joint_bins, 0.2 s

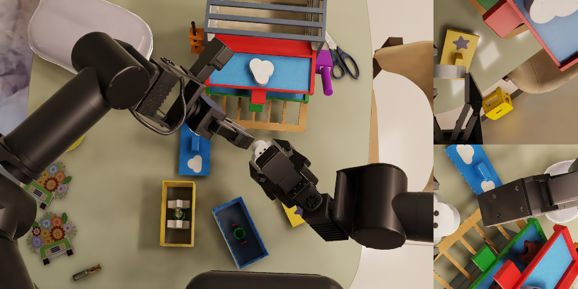R joints -69 -50 110 -127 -76 22 -45, 370 -42 174, 60 41 -68, 71 -68 21, 53. L joints -55 34 -62 -86 83 70 -21, 398 12 215, -21 -74 -64, -61 -41 68, 32. Camera 163 45 1168, 22 1 -97, 5 -100 0

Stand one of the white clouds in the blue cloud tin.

128 128 128 128 128 128 128 29 124 129 122 129 132 125 128 77
